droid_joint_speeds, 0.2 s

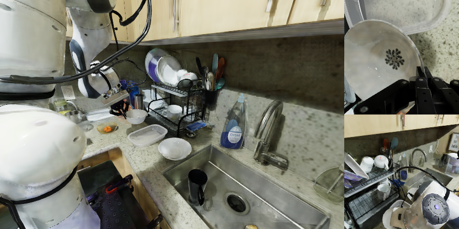R joints 21 17 33 -129 -54 143 16, 367 431 138, 37 -5 -93, -91 17 -37, 4. Camera 56 -327 507, 63 66 -41, 73 -68 2

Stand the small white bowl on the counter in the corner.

[0.20, 0.34, -0.06, 0.26, -0.27, 0.01, 0.05, 1.00]
